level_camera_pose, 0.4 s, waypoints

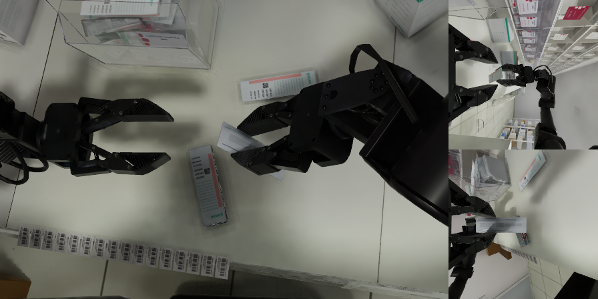R -88 703 194, -75 66 5, -21 -17 -96, 36. L -196 681 202, 100 0 -5, -5 0 -100, 49. Camera 856, -16 95 25, 99 17 0
R478676298425566505479483404036 L451670301600500495495500400049

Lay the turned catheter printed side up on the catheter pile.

R473670299409542505488487402031 L451670301600500495495501400050
